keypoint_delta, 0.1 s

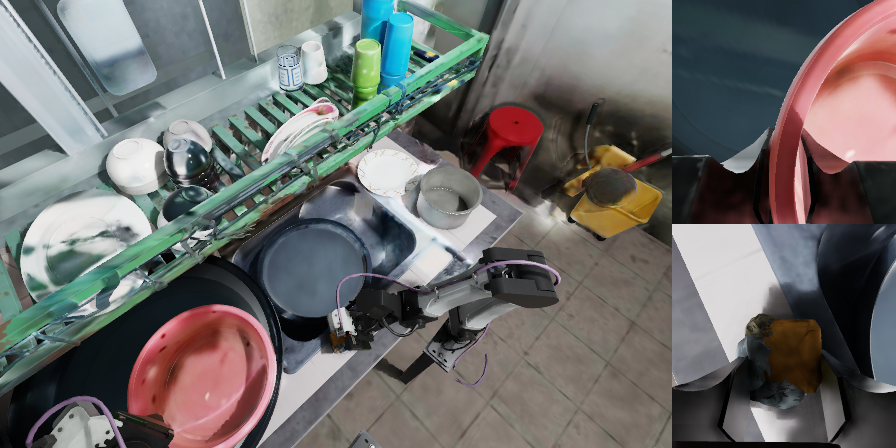R 18 944 230, -77 60 -23, -29 0 96, 51. L -321 681 22, -48 66 57, 59 -24 77, 19. Camera 966, 0 84 54, 100 0 0

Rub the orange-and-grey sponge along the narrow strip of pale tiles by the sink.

R548514520511524538535527460 L500500500488505485511496515
